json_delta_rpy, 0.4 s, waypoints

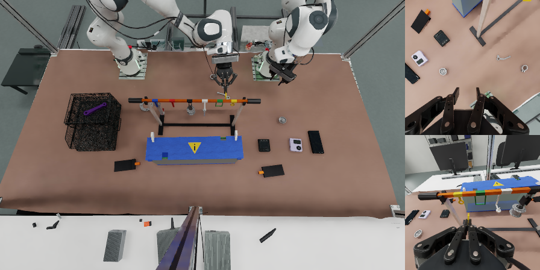R 370 148 294, 78 11 -62, 4 -99 -13, 4. L 291 436 279, -1 0 -100, -64 -77 1, 48. Camera 868 27 1050, -31 0 -95, -1 100 0

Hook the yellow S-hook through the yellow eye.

{"right": {"position": {"x": 14.7, "y": 28.4, "z": -11.5}, "rotation": {"roll": -4.7, "pitch": -9.1, "yaw": -0.9}, "grip": 0.00}, "left": {"position": {"x": 2.2, "y": 0.8, "z": -1.4}, "rotation": {"roll": 0.4, "pitch": -0.5, "yaw": -0.8}}}
